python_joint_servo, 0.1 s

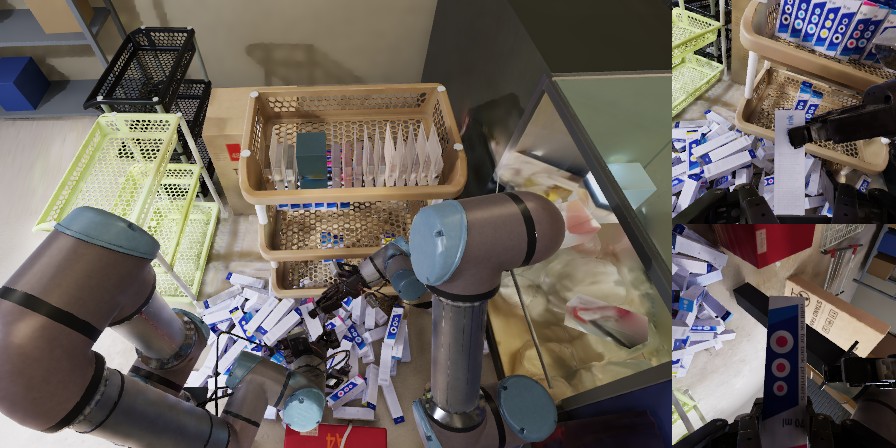R joints 101 -60 132 -132 -28 -72, 278 44 18, -40 82 -40, -70 1 71, 41. L joints -20 -83 147 -137 -48 45, 209 39 32, 70 -1 -71, 23 -94 24, 60. Camera -114 -22 1028, 56 0 -83, -1 -100 -1
right.servo_j([1.766, -1.049, 2.309, -2.301, -0.493, -1.252])
right.gripper.move(0.041)
left.servo_j([-0.341, -1.444, 2.569, -2.385, -0.830, 0.790])
left.gripper.move(0.060)

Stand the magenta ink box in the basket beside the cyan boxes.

right.servo_j([1.764, -1.057, 2.302, -2.290, -0.495, -1.253])
right.gripper.move(0.000)
left.servo_j([-0.346, -1.467, 2.565, -2.355, -0.834, 0.786])
left.gripper.move(0.059)
